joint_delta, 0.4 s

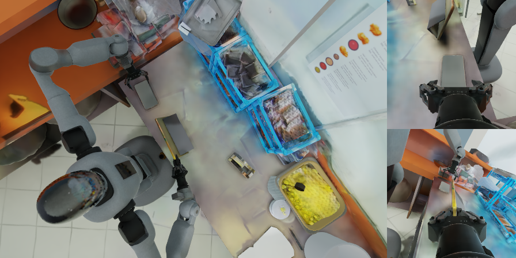R joints -100 22 25 128 12 16 -29, 273 -70 138, 29 90 -33, 88 -12 46, 11. L joints 104 9 -34 -88 -37 -23 66, 328 394 59, -8 -56 -82, -99 15 0, 102. Camera 386 -86 1460, 4 7 -100, 83 -56 0

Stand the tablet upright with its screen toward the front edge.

R884594345340720263208489 L495505510502496497497500
